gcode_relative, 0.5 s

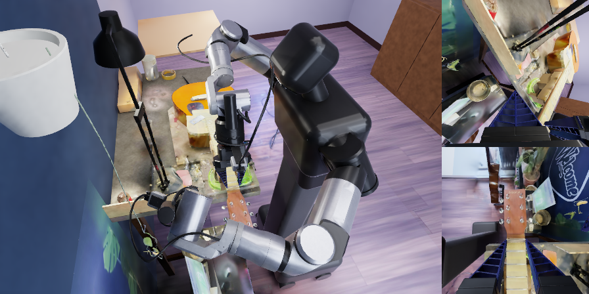R 287 95 153, 0 47 -88, 100 0 0, 42. L 450 120 139, 5 -66 -75, -46 -68 57, 0. Camera 438 573 874, -15 -67 -73, -98 22 0

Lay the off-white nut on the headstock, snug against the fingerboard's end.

T1 G91 G1 X-1.0 Y9.3 Z-3.5 A0.0 B0.0 C0.0 S36.6
